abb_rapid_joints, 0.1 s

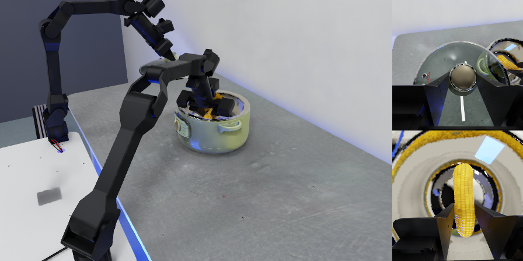R joints 35 139 130 -54 0 0, 472 36 99, 38 26 -89, 58 -81 1, 31. L joints 1 97 96 -50 6 6, 449 292 243, 62 -8 -78, -13 -99 1, 43. Camera -6 -771 586, 41 76 -50, 88 -47 0
T_ROB_R: MoveAbsJ [35.3,139.1,130.3,-54.1,0.2,-0.3], vmax, fine, tool0;
T_ROB_R: g_MoveTo 31.2;
T_ROB_L: MoveAbsJ [1.3,97.2,95.5,-50.1,5.7,6.3], vmax, fine, tool0;
T_ROB_L: g_MoveTo 43.5;

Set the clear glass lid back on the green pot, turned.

T_ROB_R: MoveAbsJ [35.2,139.4,130.1,-53.8,-0.1,-0.4], vmax, fine, tool0;
T_ROB_R: g_MoveTo 0.0;
T_ROB_L: g_MoveTo 0.0;
